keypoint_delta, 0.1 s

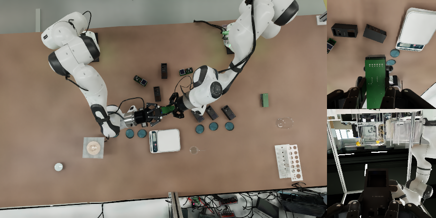R 7 1258 125, 94 -29 20, -22 -1 98, 41. L 37 1221 132, -54 83 -15, 24 -1 -97, 34. Camera 1525, 0 99 11, 100 0 0

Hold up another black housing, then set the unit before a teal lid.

R500500500491500539508501461 L497503500492500531509499465
